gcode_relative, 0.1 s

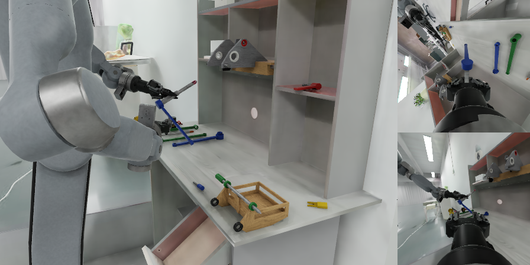R 292 62 172, 44 90 -2, 89 -44 -13, 49. L 412 258 208, 70 -68 -23, 34 60 -72, 15. Camera 25 -881 410, 38 88 -28, 92 -40 0

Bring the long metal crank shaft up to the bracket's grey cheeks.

T1 G91 G1 X0.5 Y-0.8 Z3.7 A2.6 B3.0 C0.1 S49.2
T2 G91 G1 X-2.7 Y8.9 Z3.9 A-1.3 B-2.6 C2.7 S0.0
